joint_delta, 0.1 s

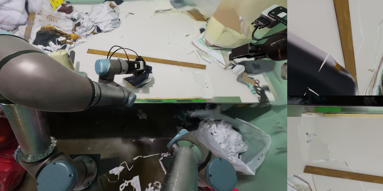R joints 45 -126 110 -94 -70 -41, 378 -361 433, 48 0 -88, 0 100 1, 87. L joints 56 -57 120 -207 -112 86, 572 -42 123, 40 -74 -54, 56 -27 78, 10. Camera 77 -1 771, 42 -3 -91, -2 -100 2

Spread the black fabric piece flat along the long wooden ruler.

R500500500500500500501 L437488343858628492490
